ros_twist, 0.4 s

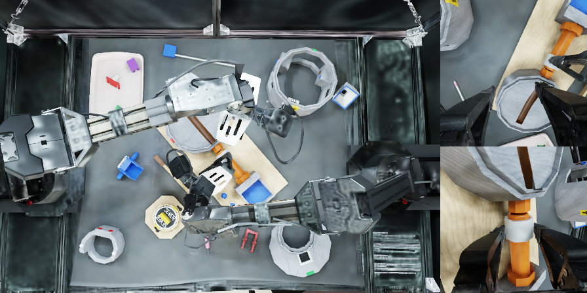R 53 -18 42, 69 -33 -64, 40 -57 72, 37. L 145 -53 163, -2 -16 -99, -93 37 -5, 52. Camera 7 6 846, 10 -2 -99, 0 -100 2

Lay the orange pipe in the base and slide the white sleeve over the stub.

right_twist: {linear: {x: 0.011, y: 0.011, z: 0.003}, angular: {x: 0.00, y: 0.00, z: 0.00}}
right_gripper: {position: 0.000}
left_twist: {linear: {x: 0.000, y: 0.000, z: 0.000}, angular: {x: 0.00, y: 0.00, z: 0.00}}
left_gripper: {position: 0.053}
